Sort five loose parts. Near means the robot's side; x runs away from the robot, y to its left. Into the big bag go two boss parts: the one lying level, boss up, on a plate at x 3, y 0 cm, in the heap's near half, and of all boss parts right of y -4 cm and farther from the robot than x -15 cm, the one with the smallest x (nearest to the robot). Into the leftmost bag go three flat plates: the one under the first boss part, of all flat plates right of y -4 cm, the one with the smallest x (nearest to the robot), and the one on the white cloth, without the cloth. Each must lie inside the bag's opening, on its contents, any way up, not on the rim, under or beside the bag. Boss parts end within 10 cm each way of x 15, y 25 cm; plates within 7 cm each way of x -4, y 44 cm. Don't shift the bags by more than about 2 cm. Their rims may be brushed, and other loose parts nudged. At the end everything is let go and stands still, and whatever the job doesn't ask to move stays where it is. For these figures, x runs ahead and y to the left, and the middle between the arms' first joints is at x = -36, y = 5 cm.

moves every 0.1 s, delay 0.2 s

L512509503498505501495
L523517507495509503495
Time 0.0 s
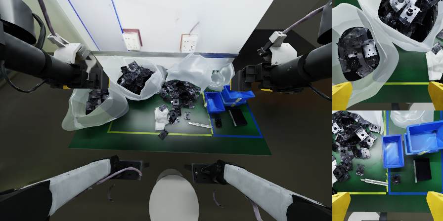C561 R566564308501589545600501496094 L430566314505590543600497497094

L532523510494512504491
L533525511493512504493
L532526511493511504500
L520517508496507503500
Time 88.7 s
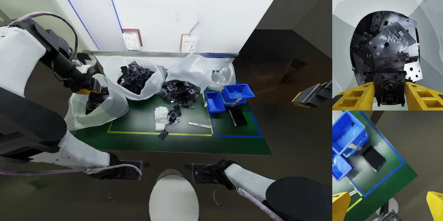C561 R607564283530589535574501433094 L407593327498600509599501514039

L497508504
L497508504
L497508504
L497508504
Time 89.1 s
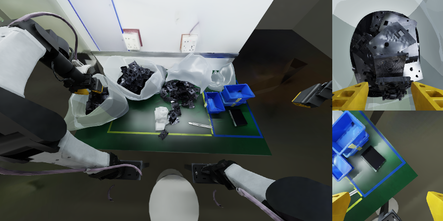C561 R607564283530589535574501433094 L407593327498600509599501514052

L497506504
L498503503
L499500502
L499499502
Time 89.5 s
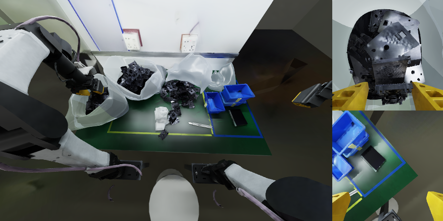C561 R607564283530589535574501433094 L407595328499600506599500514052

L499499502
L499499502
L499499502
L499499502
L499499502
L499499502
L499499502
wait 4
L500478500506500502500
L500457500512500504500
L517445500516500505500
L535439498518500505500
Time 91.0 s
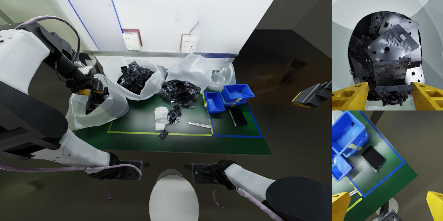C561 R607564283530589535574501433094 L406594328498600508599501514052

L547453498514500502505
L551472500509499499505
L548488500504498497500
L532494497502497497500
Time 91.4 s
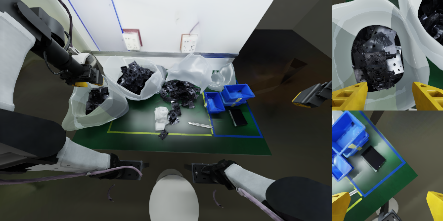C561 R607564283530589535574501433094 L416580329494597522599503512056

L531497495501496497500
L536499495500497497500
L546500496499498496500
L533499495499497497500
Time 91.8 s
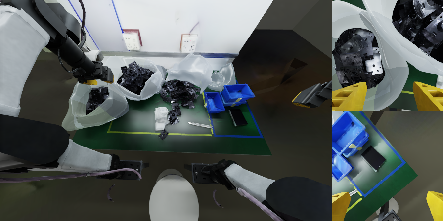C561 R607564283530589535574501433094 L427580331497597523599500512057

L531501494498496497500
L535503496498497497500
L544505497497498497500
L531505497497497497500
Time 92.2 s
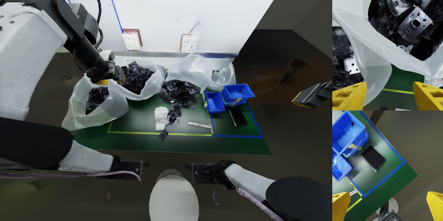C561 R607564283530589535574501433094 L439580331500597523599498511057

L530507499496496498500
L534506501497497498500
L544506502497498497500
L532503501498498497500
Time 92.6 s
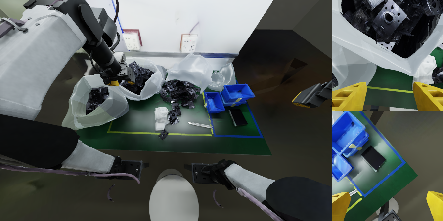C561 R607564283530589535574501433094 L450582331502598520599496511057

L531504501499497498500
L535506501499497498500
L543509502498498497500
L532506503499497498500
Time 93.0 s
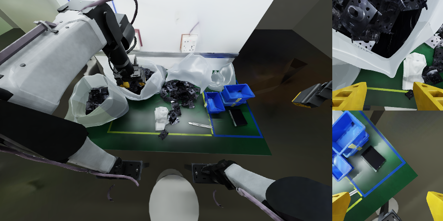C561 R607564283530589535574501433094 L461585332503599517599495511057

L530508504498497498500
L534510504498497498500
L542514504497498498500
L533511502497498498500
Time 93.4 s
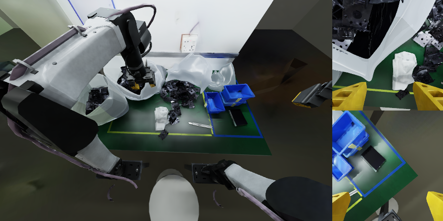C561 R607564283530589535574501433094 L472589333504599514599494511057

L532511503498498498500
L535511503498498498500
L542515503498499498500
L532512501498498498500
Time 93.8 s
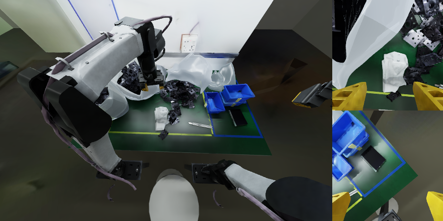C561 R607564283530589534574501433094 L482595334504599510599495511057

L531512501498498498500
L534512503499498498500
L541517502498499498500
L532514499498499498500
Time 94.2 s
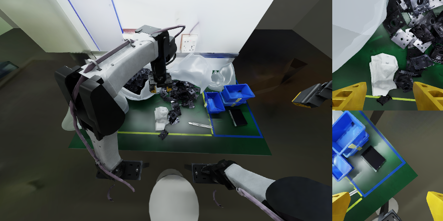C561 R607564283530589535574501433094 L491600336504600508599496511057

L529516500497498498500
L531517502498498498500
L536522501497499498500
L531528497495499500500
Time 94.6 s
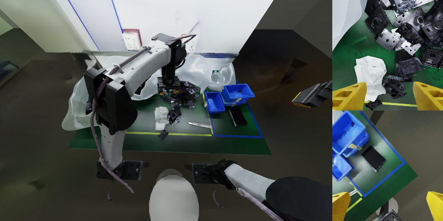C561 R607564283530589535574501433094 L500606337503600506599496511057

L524526496495499500500
L517522497496498500500
L513516497497498500500
L512512497
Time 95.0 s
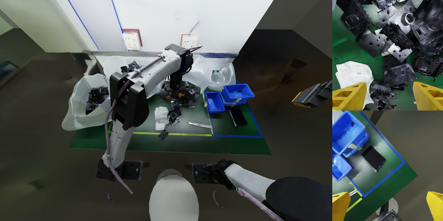C561 R607564283530589534574501433094 L508615338502600502599498511057

L511510497498500499500
L509510496
L508511495
L507511494
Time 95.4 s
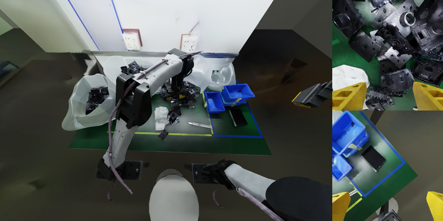C561 R607564283530589534574501433094 L509620338501600500599499512057

L506512492497500501500
L504514489495500502500
L504511490496500501500
L504509491496500501500
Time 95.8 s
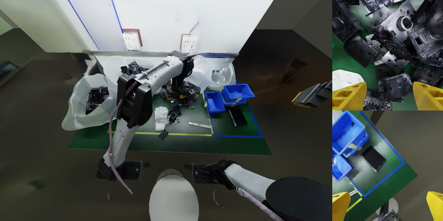C561 R607564283530589534574501433094 L510622339502600502599498512057

L503506491497500501500
L504506491497500500500
L504506491497500500500
L503506491497500500500
L503506491496500501500
L503505490496500501500
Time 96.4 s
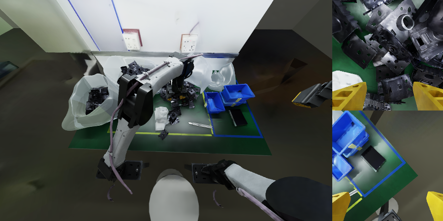C561 R607564283530589534574501433094 L511623339501600501599499512057

L504504492
L505503492
L505503493
L505502493
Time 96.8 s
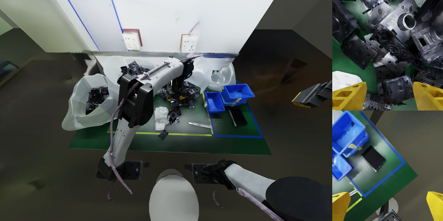C561 R607564283530589534574501433094 L510624339501600500599499512057

L505502493
L505502493
L505502493
L505502493
L505502493
L505502493
L505502494
L503501496
L502500499
hold
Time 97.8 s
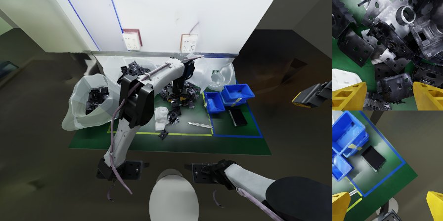C561 R607564283530589534574501433094 L511625338500600499599500512057

hold
hold
hold
hold
hold
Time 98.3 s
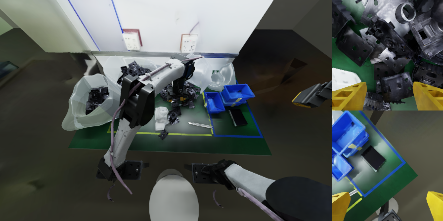C561 R607564283530589534574501433094 L511625337500600498599500512057

hold
hold
L500509500508498501505
L500517500516497502505
L494511493513497504500
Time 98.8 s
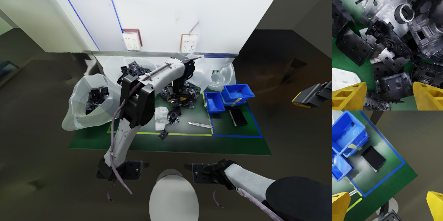C561 R607564283530589534574501433094 L512625338502600499599499513058

L491497494512497504500
L494492500513498502500
L493496501512498503500
L492498499510498503500
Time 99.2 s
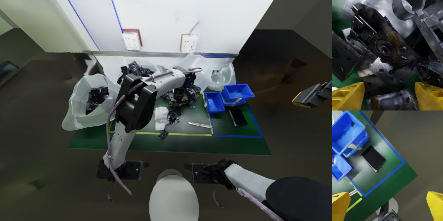C561 R607564283530589534574501433094 L513634337500600510599499514061

L492501499507499503500
L492504499504499503500
L492507499503499503500
L493507499502499503500
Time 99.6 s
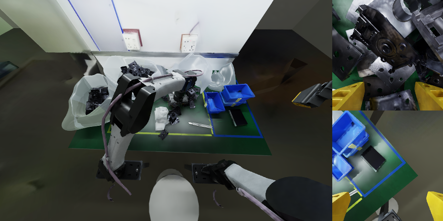C561 R607564283530589534574501433094 L513634337500598517599497515061

L492509499502500503500
L493511499502500503500
L492511499502500503500
L492512499501500503500
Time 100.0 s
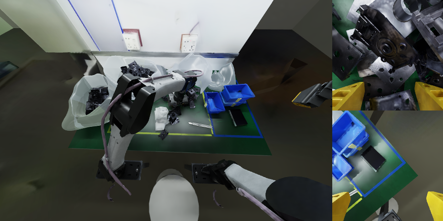C561 R607564283530589534574501433094 L513634337500598518599497516061

L492512499501500503500
L492511499501500503500
L492512498501500503500
L492512498501500503500
L492512498500500503500
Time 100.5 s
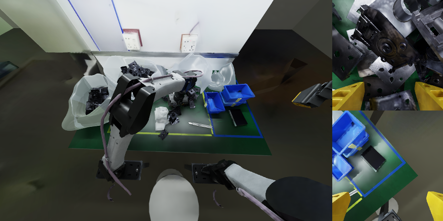C561 R607564283530589534574501433094 L513634337500598519599497516061

L492512499500500503500
L493511499
L493511499
L493512499
L492511499
L493511499
L493512499
L493511499
L496494503503500500500
L500478507506500498500
L498476508507500498505
L497475508508499498505
L496476507508499499500
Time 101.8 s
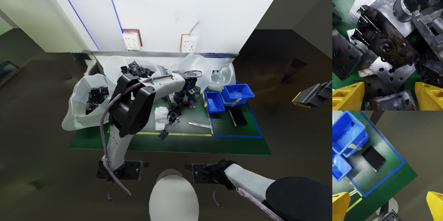C561 R607564283530589534574501433094 L513634337500598520599497516062

L494478505507499499500
L493486503505500500500
L493493502504500501500
L491499500502500502500
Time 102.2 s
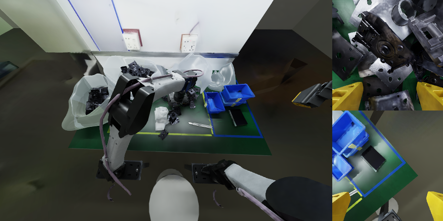C561 R607564283530589534574501433094 L513633338501598521599496516066

L491501499502500503500
L491503499501500504500
L491505499501500504500
L491508499500500504500
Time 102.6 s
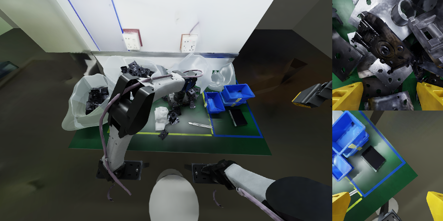C561 R607564283530589534574501433094 L513633338501598522599496516066

L490511498500500505500
L490511498500500505500
L490511498500500505500
L490512498499500505500
L491512498499500504500
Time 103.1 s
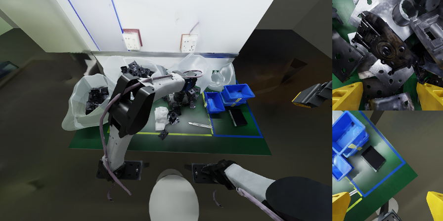C561 R607564283530589534574501433094 L513634338500598522599497516066

L491512498499500504500
L491512497499500504500
L491512497499500504500
L491512497499500504500
L491512497499500504500
L491512497499500504500
L492511497499500504500
L493510497499500503500
L495509497
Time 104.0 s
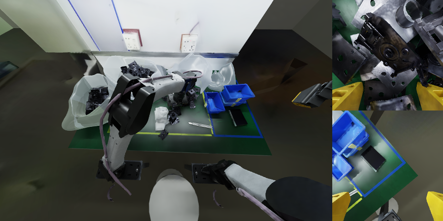C561 R607564283530589534574501433094 L512634338498597522599498516066

L495509496
L495509496
L495509496
L496509496
L496508496
L496508496
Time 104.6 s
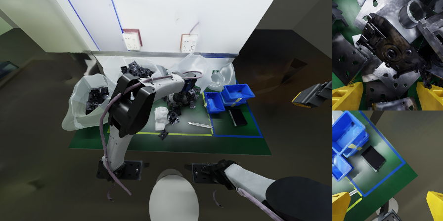C561 R607564283530589534574501433094 L512635338498597523599499516066

L496508496
L496508496
L497508496
L497508496
L497508496
L497508496
L497508496
L497508496
L497509493497501502500
L496511491497501502500
L496512490496501503495
L496514489496502503495
L498512490496502502500
L499511490496502502500
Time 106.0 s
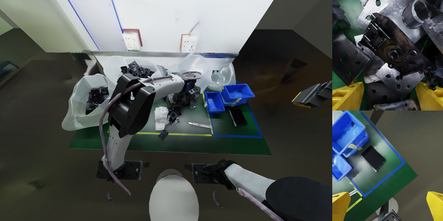C561 R607564283530589534574501433094 L511635338497597523599500517063

L499510491496502502500
L500510491496502502500
L500510491496502502500
L500510491496502501500
L500510491496502501500
L500510491496502502500
L500510491496502502500
L500510491496502501500
L500510491496502501500
L500510491496502502500
L500510491496502502500
L500510491496502501500
L500510491496502501500
L499511491496501502495
L498513491496501502495
L497513491496501502500
L495515490495501503500
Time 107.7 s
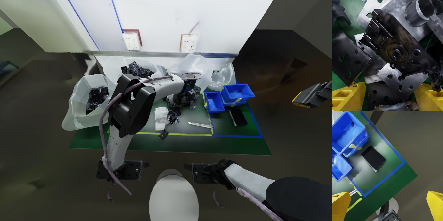C561 R607564283530589534574501433094 L511636338496597523599500517059

L495515490495501503500
L495515490495501503500
L495515490495501503495
L495515490495501503495
L495515490495501503490
L494515490495501503495
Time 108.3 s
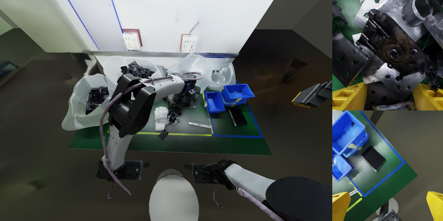C561 R607564283530589534574501433094 L511636338497597523599499516054

L495514491495501503490
L494514490495501503495
L495514491495501503495
L495514491495501503495
